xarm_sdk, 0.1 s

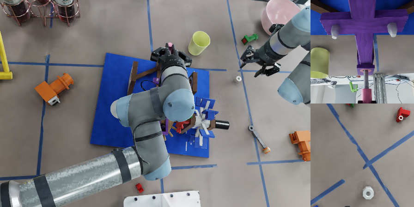R 549 -367 104, 0 0 -100, -57 -82 0, 62. L 585 -27 177, 86 -14 -50, 17 99 0, 15. Camera 152 199 850, 32 -22 -92, -8 -98 20
right.set_servo_cartesian([548.8, -366.7, 104.3, -180.0, -0.2, -35.1])
right.set_gripper_position(603)
left.set_servo_cartesian([584.7, -27.0, 177.0, -179.9, 60.2, 170.6])
left.set_gripper_position(150)

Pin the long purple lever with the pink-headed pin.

right.set_servo_cartesian([548.7, -366.6, 104.2, -179.9, -0.2, -35.1])
right.set_gripper_position(587)
left.set_servo_cartesian([584.7, -27.7, 176.2, -179.9, 60.1, 170.6])
left.set_gripper_position(0)
